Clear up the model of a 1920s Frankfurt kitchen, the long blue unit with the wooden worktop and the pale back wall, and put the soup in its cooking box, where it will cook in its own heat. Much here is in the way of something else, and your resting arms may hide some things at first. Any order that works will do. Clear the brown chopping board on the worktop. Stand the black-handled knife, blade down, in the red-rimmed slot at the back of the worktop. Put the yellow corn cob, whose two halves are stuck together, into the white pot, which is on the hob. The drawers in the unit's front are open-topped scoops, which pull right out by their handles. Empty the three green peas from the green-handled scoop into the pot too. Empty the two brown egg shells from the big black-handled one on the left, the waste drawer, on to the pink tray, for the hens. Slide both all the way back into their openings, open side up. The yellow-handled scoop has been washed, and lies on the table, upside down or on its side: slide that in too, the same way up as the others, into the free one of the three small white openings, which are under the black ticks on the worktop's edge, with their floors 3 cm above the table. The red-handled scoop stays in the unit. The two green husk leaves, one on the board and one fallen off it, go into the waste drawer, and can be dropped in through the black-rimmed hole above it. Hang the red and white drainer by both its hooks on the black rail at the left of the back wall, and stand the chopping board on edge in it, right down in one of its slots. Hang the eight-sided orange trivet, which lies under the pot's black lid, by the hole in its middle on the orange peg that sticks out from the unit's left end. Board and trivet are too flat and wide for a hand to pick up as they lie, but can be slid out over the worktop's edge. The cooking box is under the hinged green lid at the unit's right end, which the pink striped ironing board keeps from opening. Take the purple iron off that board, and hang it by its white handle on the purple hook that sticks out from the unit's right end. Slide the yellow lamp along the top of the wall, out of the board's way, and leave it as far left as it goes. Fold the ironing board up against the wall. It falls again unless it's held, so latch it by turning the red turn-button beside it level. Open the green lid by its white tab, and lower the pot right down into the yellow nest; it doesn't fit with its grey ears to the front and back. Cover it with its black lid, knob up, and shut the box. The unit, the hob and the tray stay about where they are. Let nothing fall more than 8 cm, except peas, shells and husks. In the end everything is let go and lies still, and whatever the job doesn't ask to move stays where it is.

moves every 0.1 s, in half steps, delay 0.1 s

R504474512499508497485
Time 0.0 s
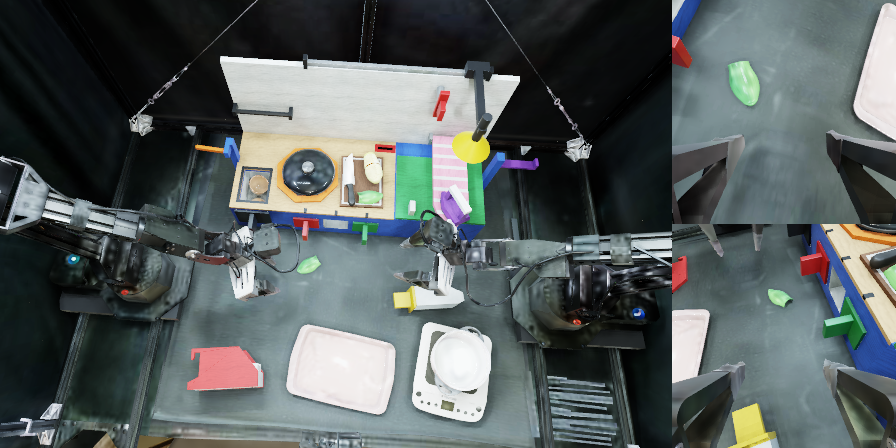C568 R536716315422560515474491404061 L467730310557582496482518597061

R509446527499516495485
R528398531495524490482
R544366531489530484489
R571366536488546477494
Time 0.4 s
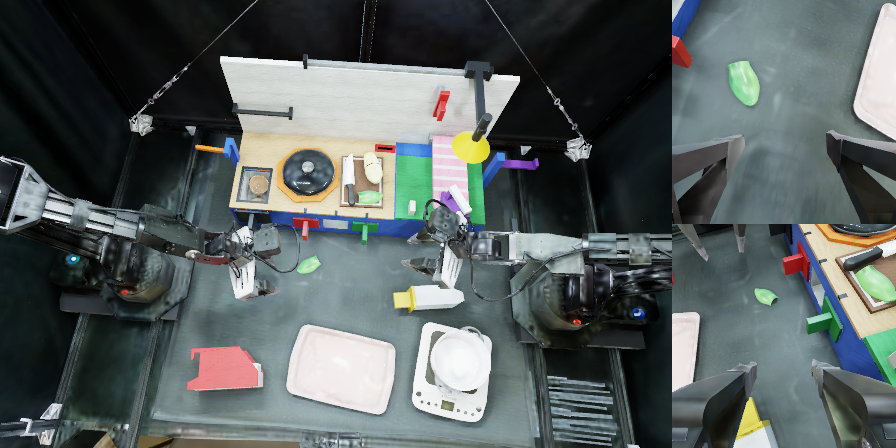C568 R540707318429567521464492407040 L467730310557582496482518597061

R587376546492558471500
R602400560498572476500
R608416566506582483500
R590460567510576487500
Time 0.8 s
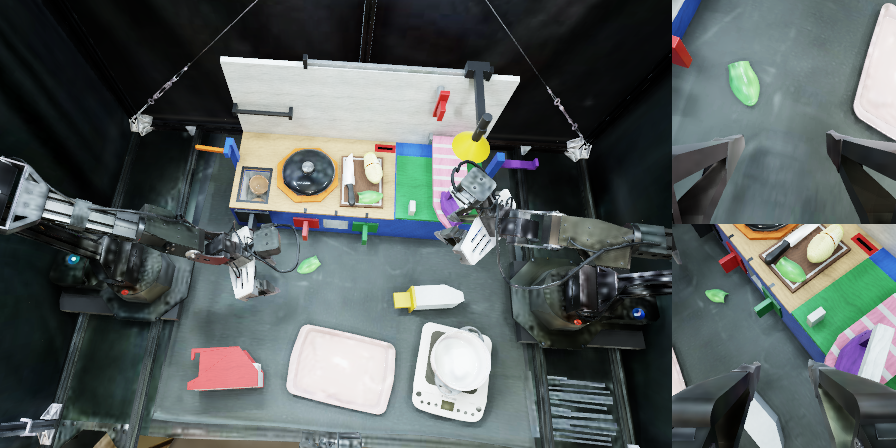C568 R556690327454579540430496428036 L467730310557582496482518597061

R571496564511566493500
R534514551509538496500
R508526540507516497500
R499518525504506498500
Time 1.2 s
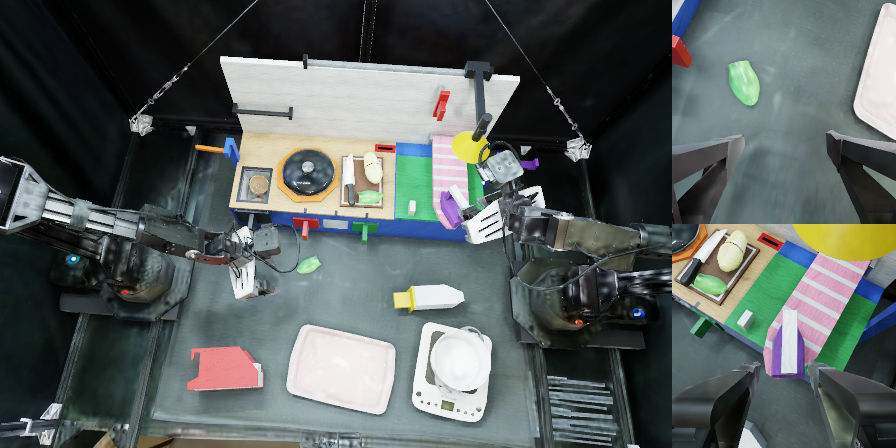C568 R567689335474578556411503454036 L467731310557582496482518597061

R500506516
R499498509
R500496507
R502498508
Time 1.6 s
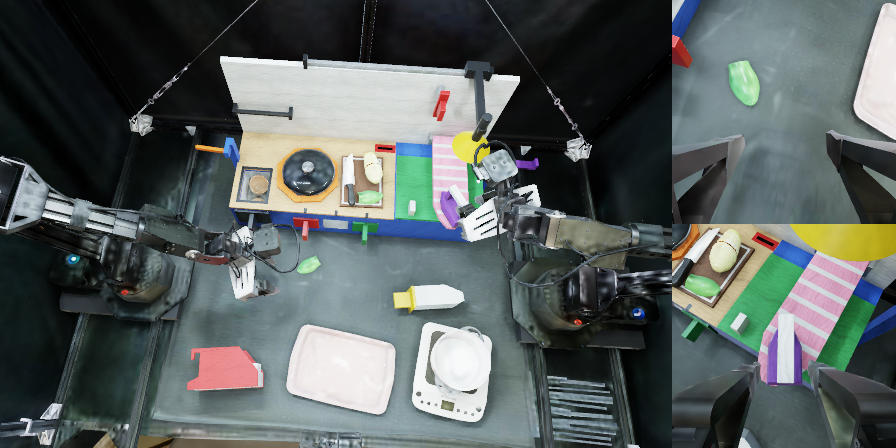C568 R566691337475578557411504455036 L467731310557582496482518597061

R502498508
R500498507
R500496507
R500496507
R500496507
R500496507
R500496507
R502498508
R496500514501506505500
R490502520501508510500
R488512528500508507500
R488518530502506504500
R490522531501506503500
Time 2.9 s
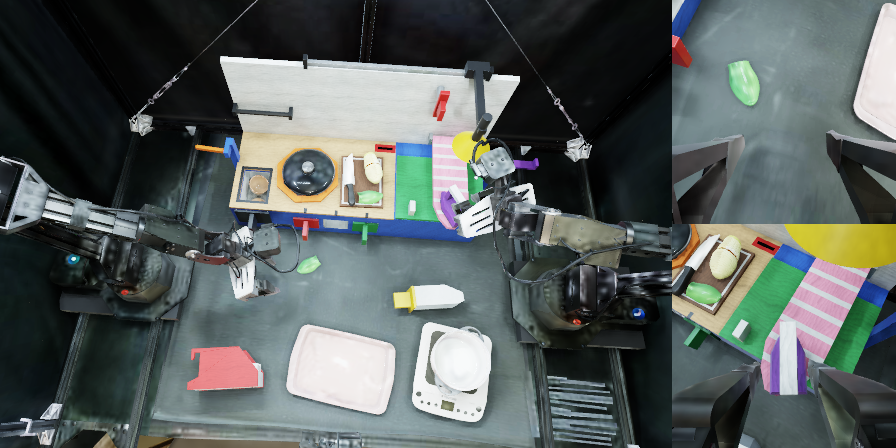C568 R564693340474578557410501457036 L467731310557582496482518597061

R491520527
R496512518502504501464
R500504512502502501464
R500500507502502501478
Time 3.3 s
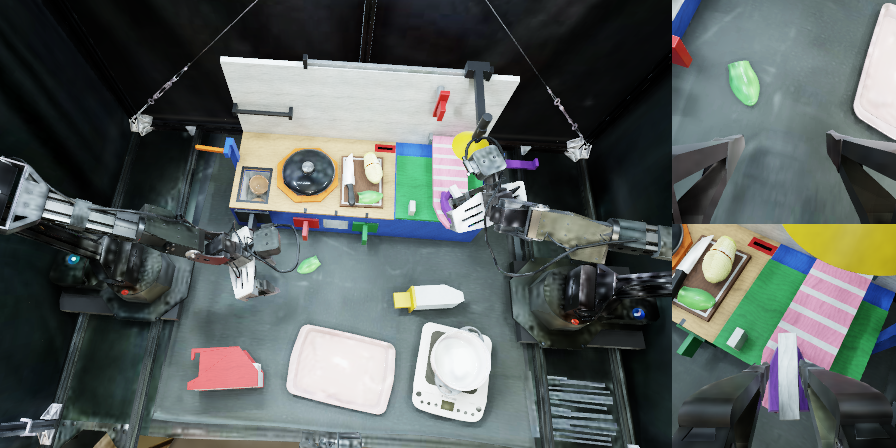C568 R563696343474578557409500458018 L467731310557582496482518597061

R501498505502502501486
R501498505500502500486
R501498505500502500486
R503500507
R503498507
R503498507
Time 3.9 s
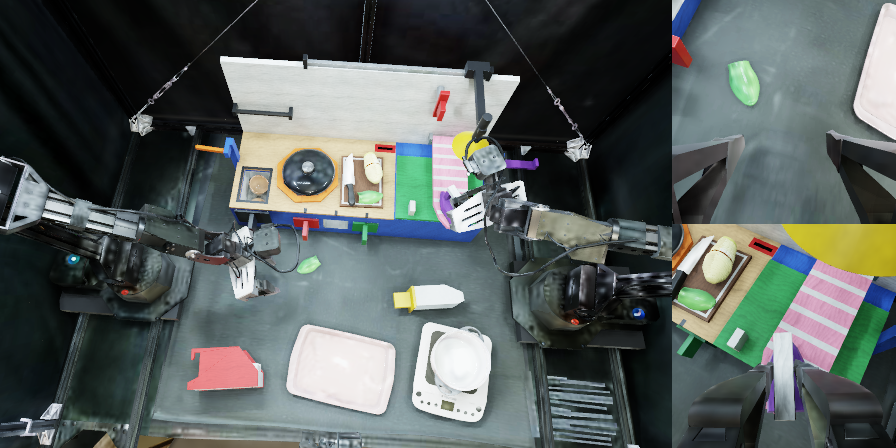C568 R563696343474578557409500458014 L467731310557582496482518597061

R503498507
R501498505
R501498505
R501498505
R501498505
R501498505
R501496505
R501496505
R501496505
R503498507
R506474501
R509450496502502504490
R550438495502514504490
R584432493503524507490
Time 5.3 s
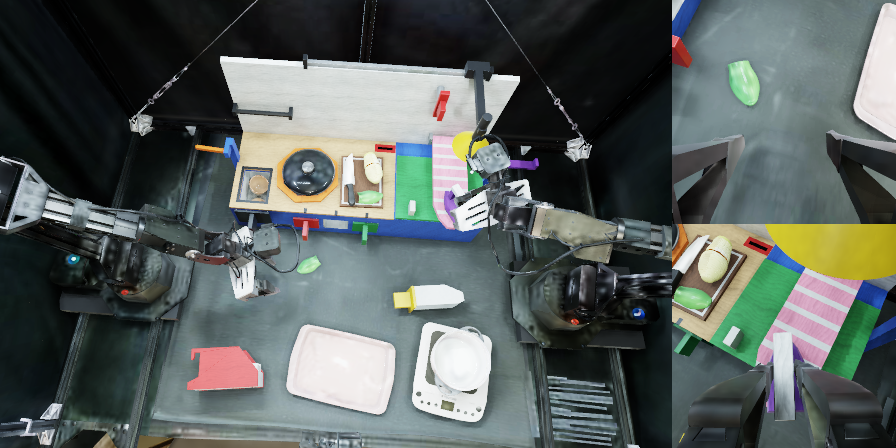C568 R566694342476578557408501460014 L467731310557582496482518597061

R621456494502536504490
R643478496501544503490
R655498499501546498490
R657502500501548498490
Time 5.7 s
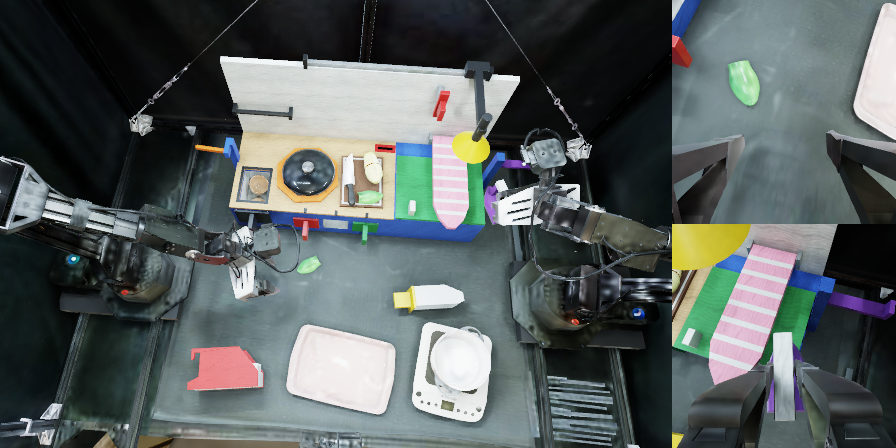C568 R583687341485578561403499477014 L467731310557582496482518597061

R635506509501542498490
R612506516501534498490
R580508523501524498490
R559508526501518498490
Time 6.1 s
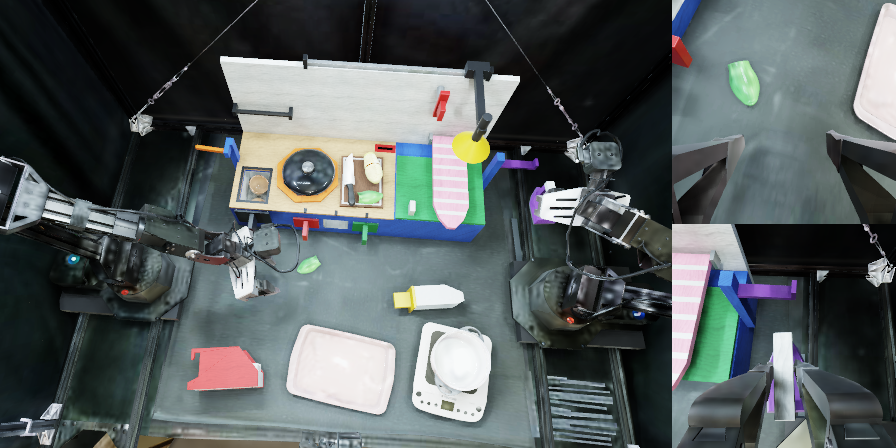C568 R608688342501578563400500502014 L467731310557582496482518597061

R538508530503510499490
R531510533503508499490
R525512539
R522512544
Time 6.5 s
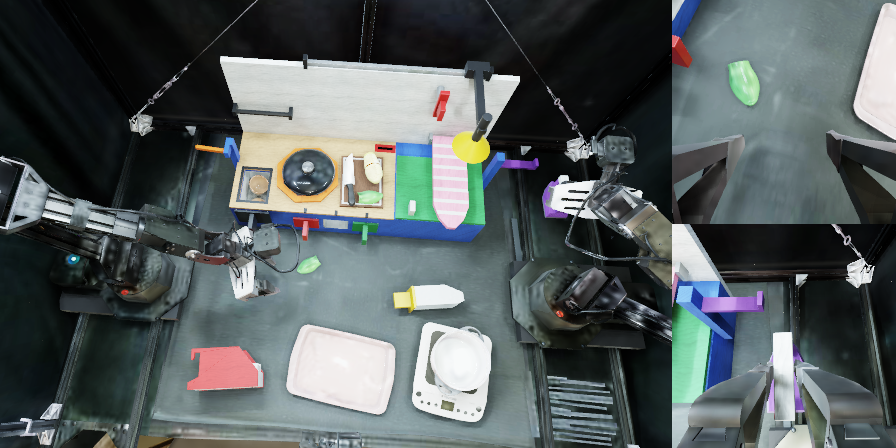C568 R615690347505577563400500507014 L467731310557582496482518597061

R522518560
R522520572
R508518582
R495514586502502504490
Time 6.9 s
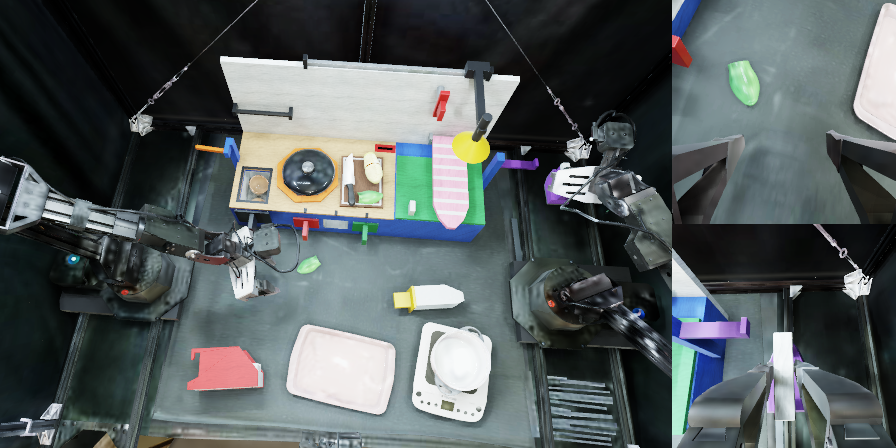C568 R619693357506578563400501508014 L467731310557582496482518597061

R484504572
R488492558
R493486535
R496484521
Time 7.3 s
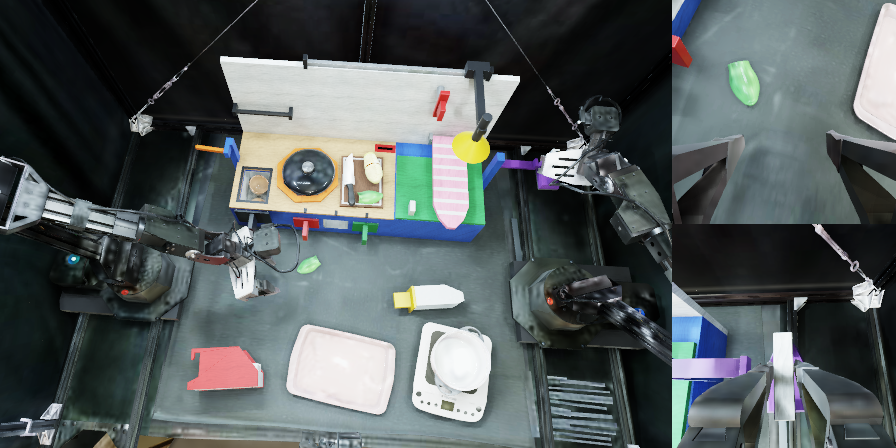C568 R618697367505578562400500508014 L467731310557582496482518597061

R499484513
R500484512
R500484512
R498484511
R501484510
R498484511
R499484509
R498482511
R498484511
R498484511
R499484509
R492486509506502506490
R484486507509500508490
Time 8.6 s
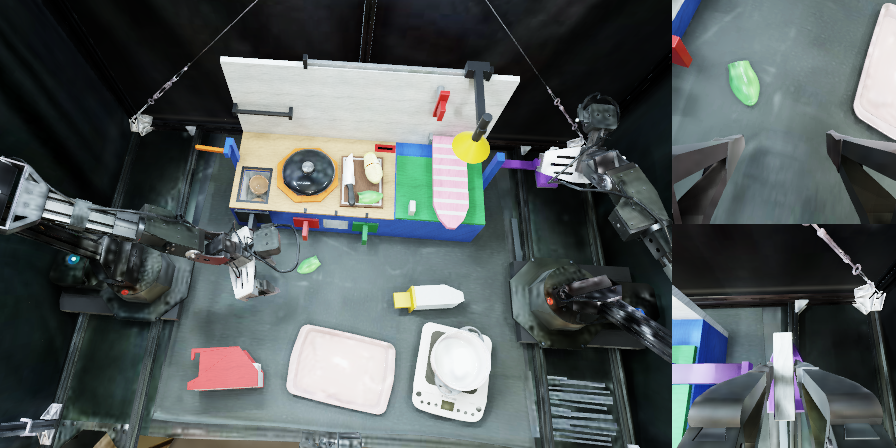C568 R617697368505578562400500508014 L467731310557582496482518597061

R468488506509500508490
R457494505506500506490
R449496504
R447498506
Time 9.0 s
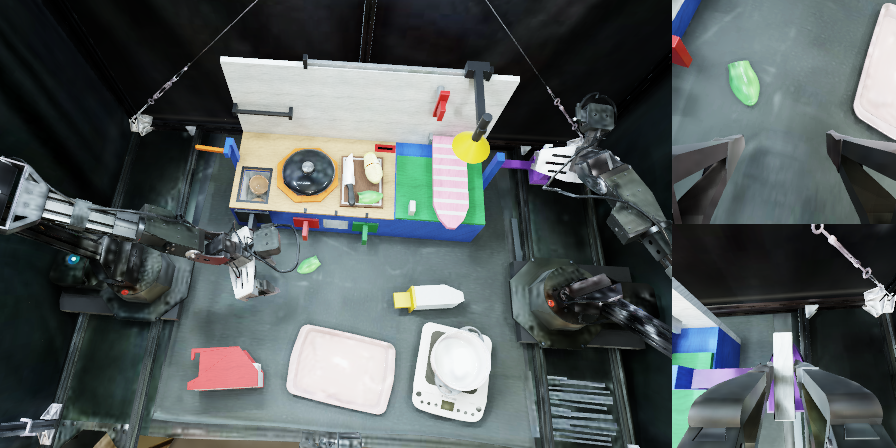C568 R613696368502576565401495509014 L467731310557582496482518597061

R446494507
R444486511
R452484510
R456486511
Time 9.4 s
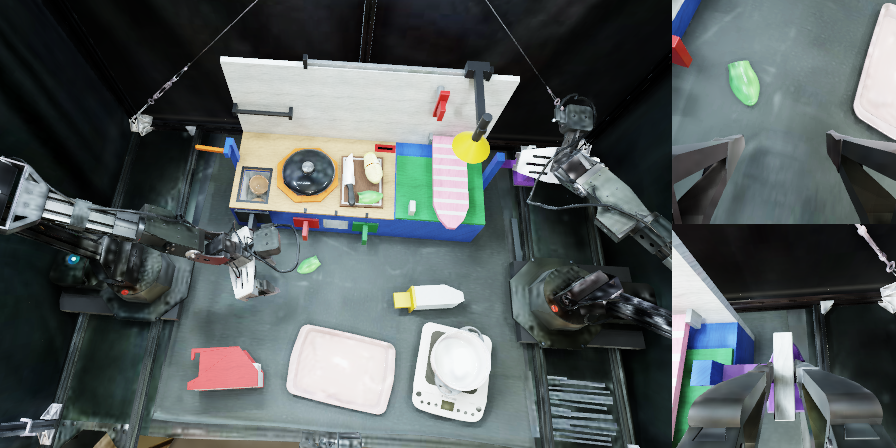C568 R604697368503576564400496509014 L467731310557582496482518597061

R475484510
R487482511
R493490508
R493498508
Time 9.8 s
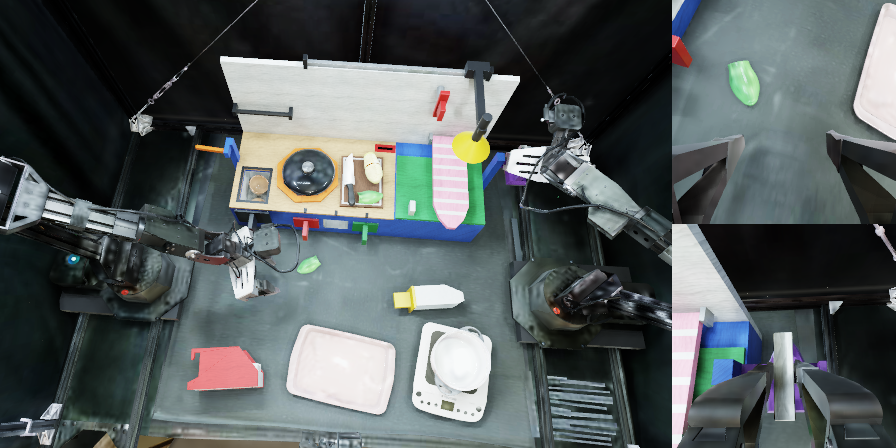C568 R601697369503576564400497508014 L467731310557582496482518597061

R494510506
R497524501500498500490
R496524500
R497522501
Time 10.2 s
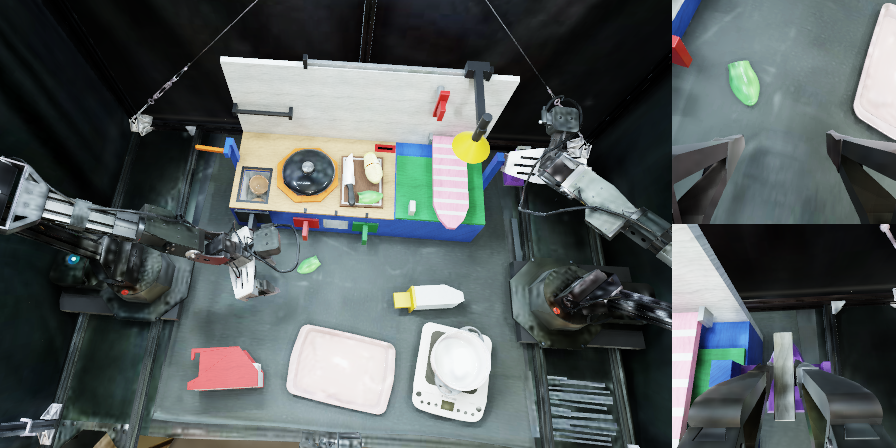C568 R601699369503576565400496508014 L467731310557582496482518597061

R499512502
R500512500
R501510498
R502510497
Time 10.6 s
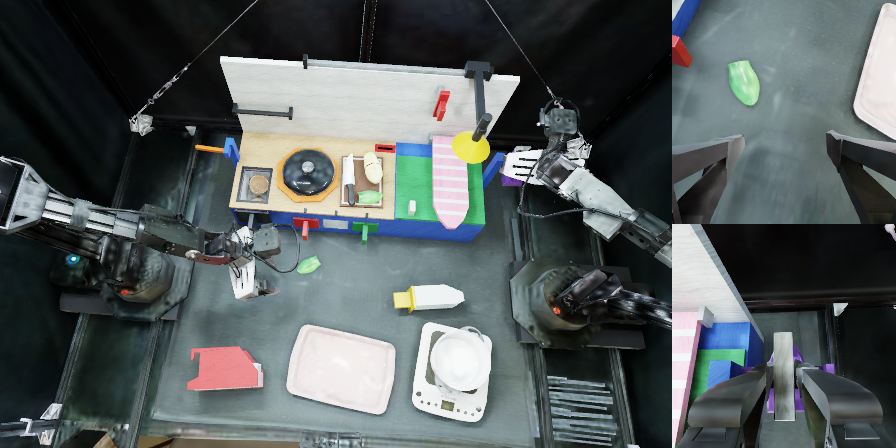C568 R600701370502575566400496507014 L467731310557582496482518597061

R500510496
R502510497
R502510497
R502510497
R502510497
R500510496
R499510497
R502510497
R501510498
R499510497496502500518
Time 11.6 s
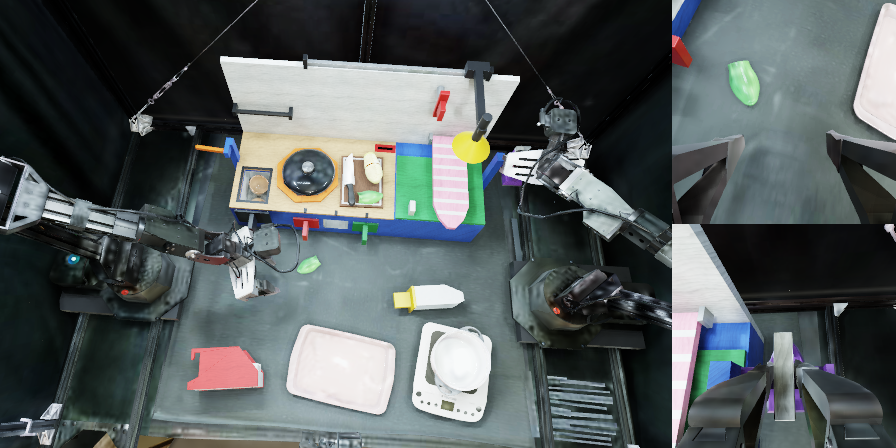C568 R600701370502575566400496507014 L467731310557582496482518597061

R499508497497502501518
R502510497498502499515
R508510498
R508510498
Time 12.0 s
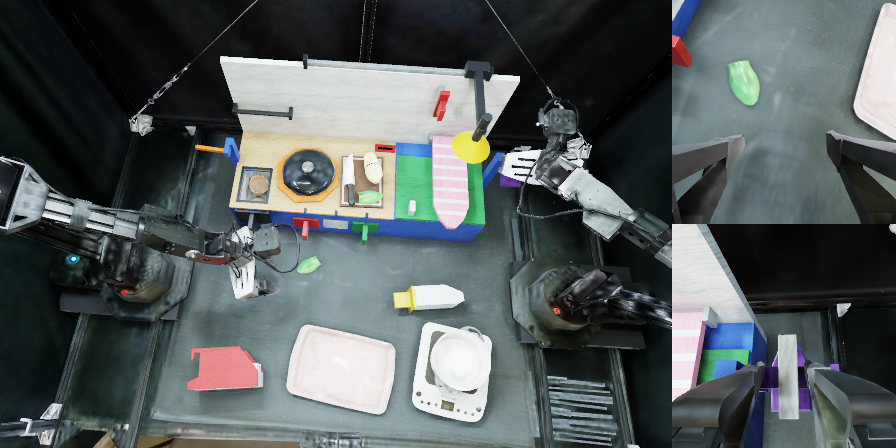C568 R599700370501574567400495506031 L467731310557582496482518597061

R507508497
R507510497
R507492485
R505474473498502499500
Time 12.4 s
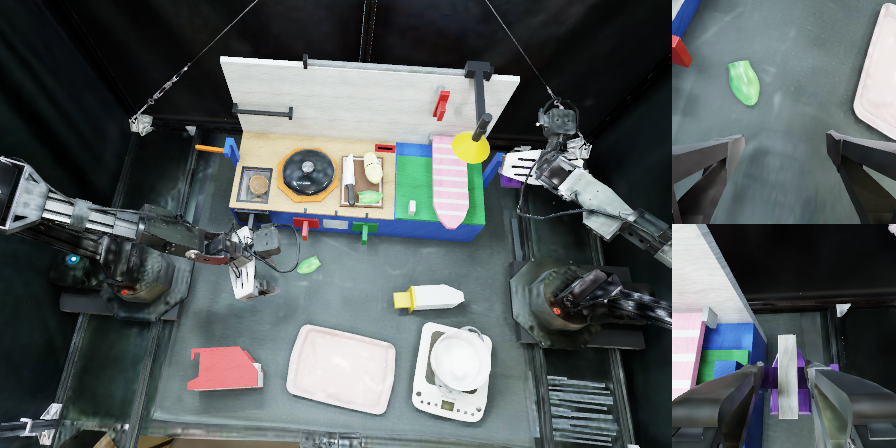C568 R600700370501575567400496507031 L467731310557582496482518597061

R501454461
R494434459505498503500
R463432449501496505512
R437442443496494507512
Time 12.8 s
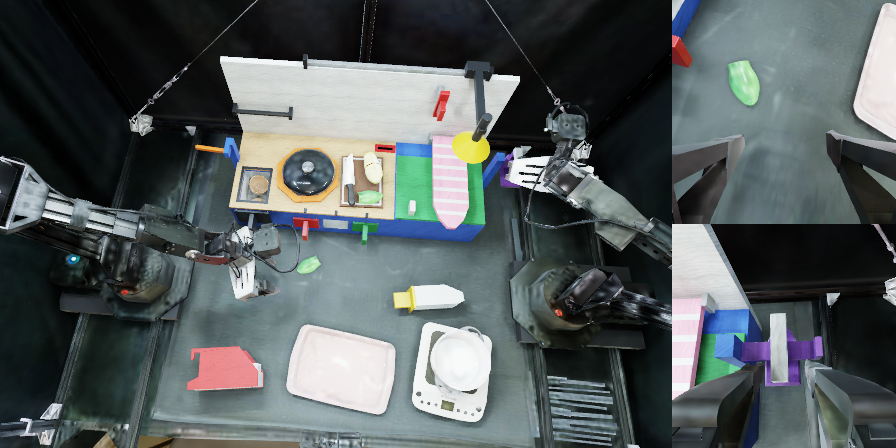C568 R600695362503576565400497508034 L467731310557582496482518597061

R421452431494492506518
R418454427495494504512
R420458421495494501511
R418456415496494500506
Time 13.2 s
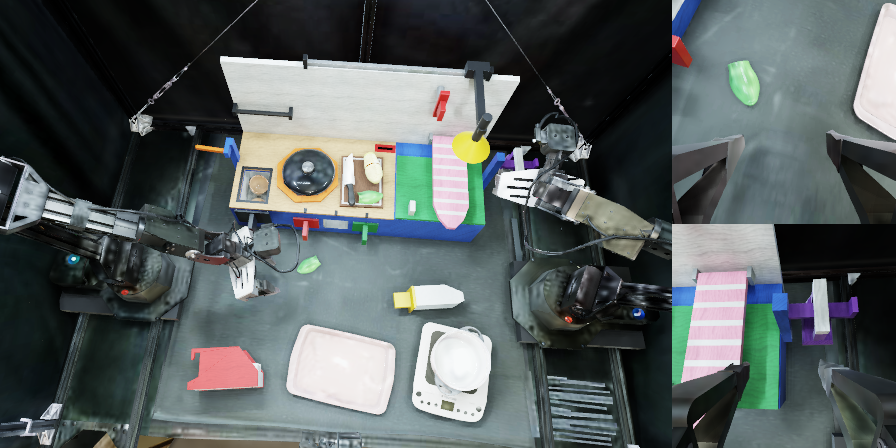C568 R588689349499579561400494505055 L467731310557582496482518597061

R397458419492490498500
R375462424486488496500
R354478456482486496500
R343492484479486496500
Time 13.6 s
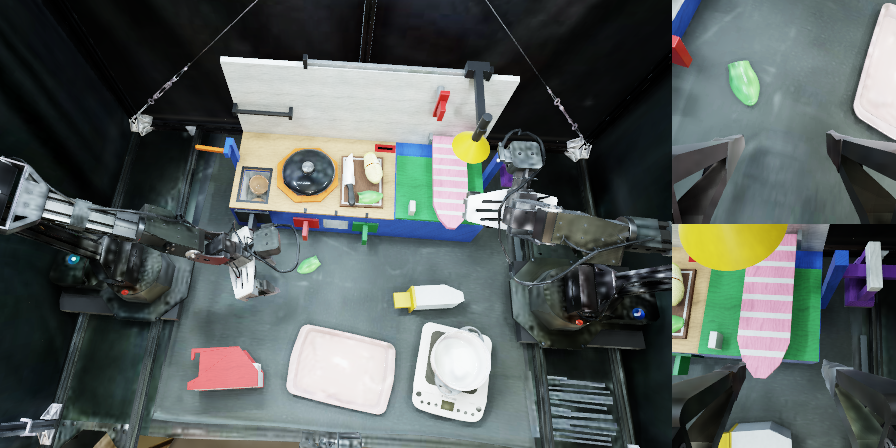C568 R569685335498584554400498499059 L467731310557582496482518597061

R345510520478486498500
R347518547478488501500
R364524581480490502500
R375524602483490501500
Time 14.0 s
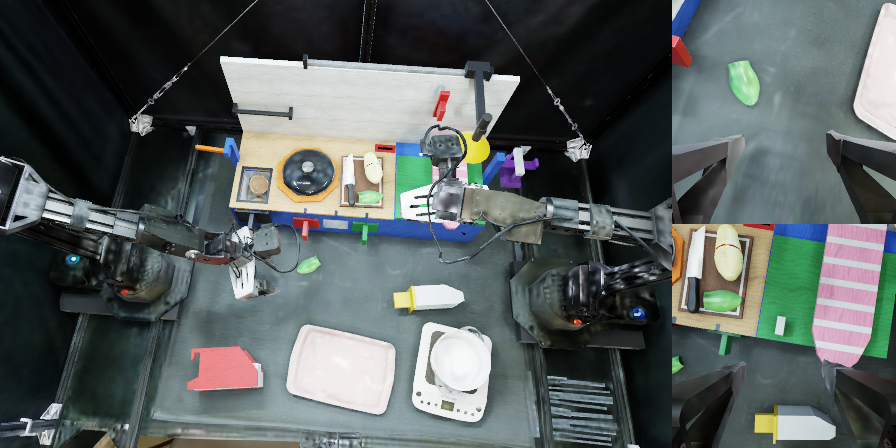C568 R543690337498591541401503489059 L467731310557582496482518597061

R399526624488492504500
R419528638490494505500
R445530621493496508500
R466532601498498508500
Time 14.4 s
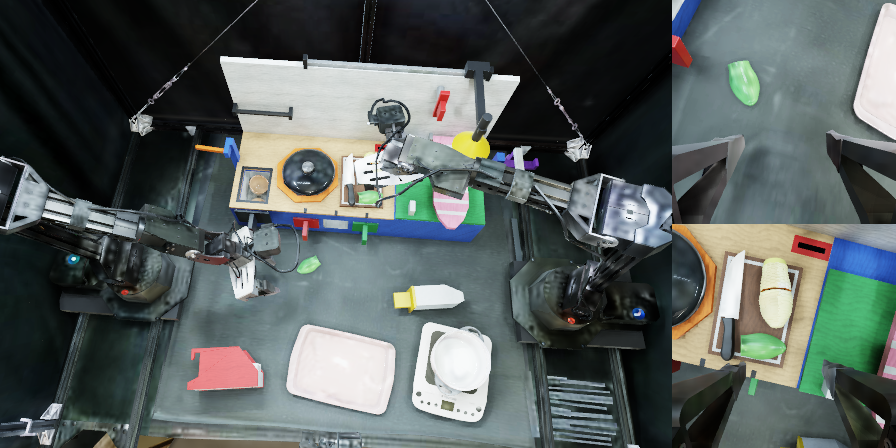C568 R527700356498595530402504483059 L467731310557582496482518597061

R481524561502498508500
R486514534503500507500
R491494515504500505500
R495484511504500505500
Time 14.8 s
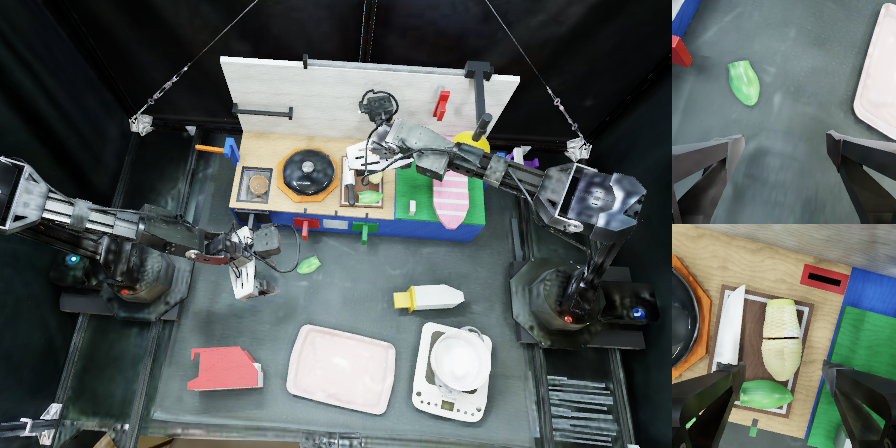C568 R524708366497596528402503482059 L467731310557582496482518597061

R498476511506500506500
R498474511506500506500
R499476509504500505500
R500474507504500505500
